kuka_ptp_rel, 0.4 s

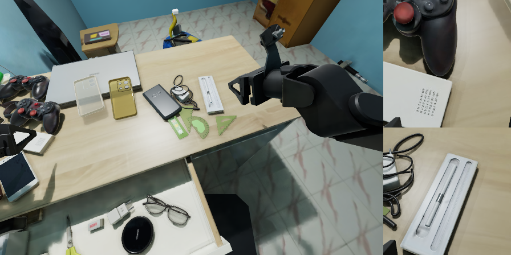R joints -52 46 72 -134 -52 -50 50, 519 -110 153, 71 41 -57, 50 -87 0, 71. L joints 37 -107 -77 129 99 28 -6, 379 461 100, 64 7 -76, 11 -99 0, 65. Torso joints 120. Base. Camera 220 26 423, 50 0 -87, 1 -100 0

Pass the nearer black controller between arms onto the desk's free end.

R: GRIP(71.9)
L: GRIP(65.7)
SET_base({forward 3.5, left 2.9, turn_left -0.39})
